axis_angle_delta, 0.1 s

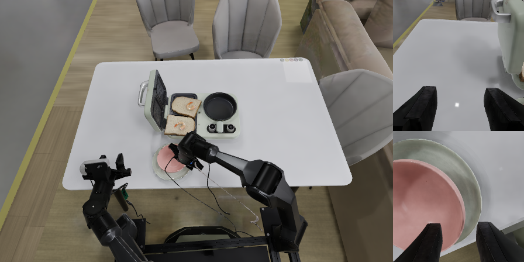R 260 84 100, 11 15 -98, -56 -81 -18, 30. L 226 334 218, 92 9 -37, 10 -100 -2, 43. Camera -84 15 957, 50 2 -87, 1 -100 -2

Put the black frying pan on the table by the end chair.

right position: -0.1 0.2 1.0; rotation: 0.97 -0.23 0.09 1.4; gripper: 3.0
left position: 0.0 0.0 0.0; rotation: -0.96 -0.28 -0.05 0.1; gripper: 4.2
